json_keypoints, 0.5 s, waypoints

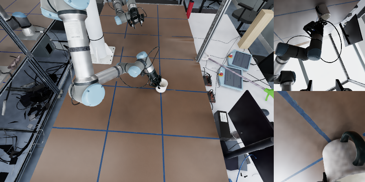R 571 -439 74, 51 -27 -81, 62 78 13, 10. L 373 -99 397, 26 -95 -16, 92 19 35, 50. Camera 417 -1131 1001, -2 57 -82, 100 6 1
{"right": {"points": [509.4, -405.8, 171.4, 561.7, -450.3, 71.9, 580.0, -427.2, 75.6]}, "left": {"points": [341.1, 14.7, 416.4, 404.7, -92.6, 408.9, 340.5, -106.2, 384.6]}}

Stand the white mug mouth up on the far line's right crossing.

{"right": {"points": [510.3, -405.5, 170.8, 566.1, -446.0, 72.1, 578.5, -430.4, 74.7]}, "left": {"points": [341.2, 14.7, 416.4, 404.7, -92.7, 408.9, 340.7, -106.2, 384.6]}}
